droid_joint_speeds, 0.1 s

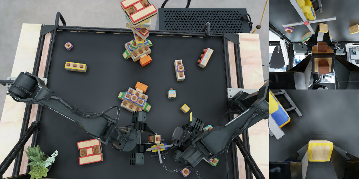R joints 43 97 51 -37 18 65, -163 -206 24, 15 31 -94, 92 -39 1, 31. L joints -23 117 84 -4 -19 166, -177 -79 141, -1 -82 -57, 100 -1 0, 31. Camera -223 -13 959, 28 2 -96, 5 -100 0

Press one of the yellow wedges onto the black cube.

[-0.01, -0.14, 0.10, -0.24, 0.00, -0.01, 1.00, 0.00, 0.00, 0.00, 0.00, 0.00, 0.00, 1.00]
